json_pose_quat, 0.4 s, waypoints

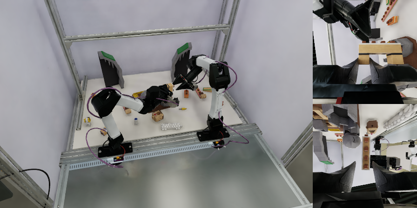R 286 -123 200, -17 72 -67, -97 -24 -1, 53. L 258 -49 223, 67 -74 -10, -5 9 -99, 31. Camera -687 178 999, 72 -13 -69, -18 -98 0
{"right": {"position": [0.286, -0.123, 0.200], "rotation": [0.251, -0.722, 0.562, 0.316], "gripper": 0.053}, "left": {"position": [0.258, -0.049, 0.223], "rotation": [0.250, -0.259, 0.696, -0.622], "gripper": 0.031}}

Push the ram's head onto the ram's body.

{"right": {"rotation": [0.251, -0.722, 0.562, 0.317], "gripper": 0.054}, "left": {"position": [0.261, -0.042, 0.233], "rotation": [0.268, -0.271, 0.672, -0.635], "gripper": 0.000}}
